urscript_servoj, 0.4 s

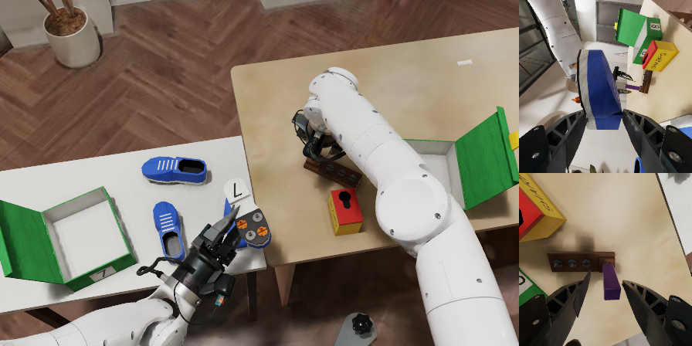R joints -6 -85 -35 -22 5 -33 56, 623 -160 74, 19 -6 -98, 58 81 6, 50. L joints 28 -33 29 -106 16 10 52, 428 51 183, 72 -69 8, -6 -18 -98, 50. Camera 41 62 1051, 48 -6 -88, -13 -99 0
servoj([-0.1124, -1.4873, -0.6131, -0.3764, 0.0903, -0.5728, 0.9722]) # right
rq_move(94) # right
servoj([0.4868, -0.5696, 0.5081, -1.8467, 0.2756, 0.1672, 0.9033]) # left
rq_move(94) # left

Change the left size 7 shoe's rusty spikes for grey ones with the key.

servoj([-0.1132, -1.4929, -0.6128, -0.3752, 0.0880, -0.5685, 0.9771]) # right
rq_move(228) # right
rq_move(226) # left
